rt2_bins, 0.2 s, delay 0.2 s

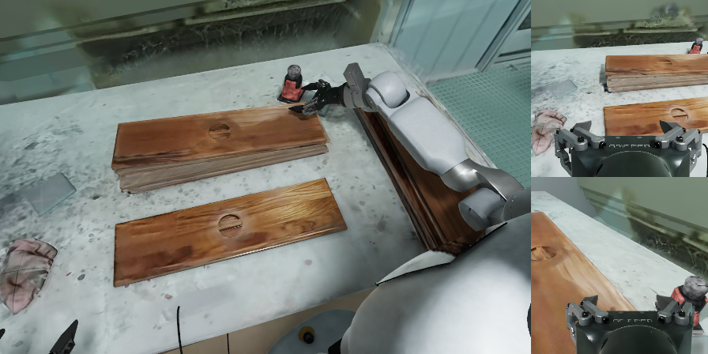R 687 -255 155, 78 39 -49, 52 -84 14, 89. L 304 451 336, 75 -33 -58, -40 -92 1, 102. Camera 88 196 809, 49 -27 -83, -50 -87 -1

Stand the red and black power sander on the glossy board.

0 136 117 129 131 131 123 29 128 128 128 128 128 128 0
